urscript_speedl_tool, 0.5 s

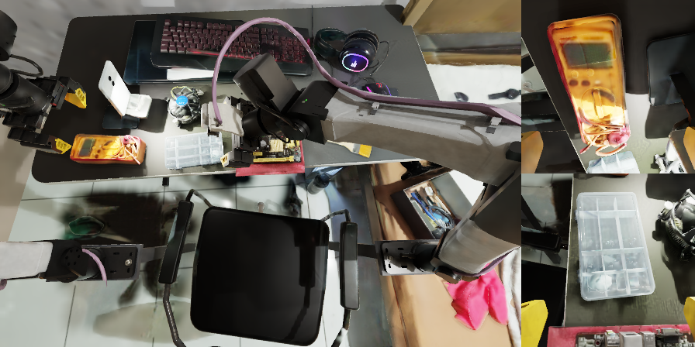R -78 443 221, -72 69 6, -5 -14 99, 94. L -415 414 239, -1 100 5, 12 -5 99, 94. Camera 547, 1 96 29, 100 -1 0

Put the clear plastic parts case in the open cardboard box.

speedl(in_tool([0.012, 0.002, 0.026, 0.04, 0.03, -0.07]), a=5) # right
rq_move(0) # right
speedl(in_tool([-0.002, 0.000, 0.009, 0.02, -0.02, -0.07]), a=5) # left
rq_move(0) # left
